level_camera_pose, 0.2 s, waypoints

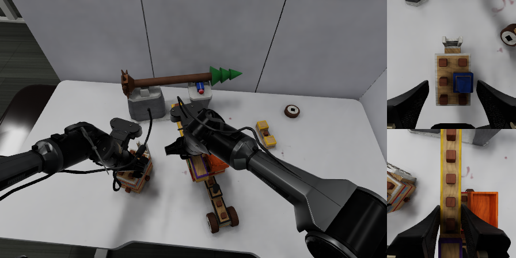R -5 557 329, -12 92 37, 96 0 30, 31. L -178 602 300, 9 97 24, 94 0 -33, 82. Camera 697, 0 82 57, 100 0 0
R499639332488592537596500530031 L456651325509597524594500467082

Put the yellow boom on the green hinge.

R499641332489592537596500530000
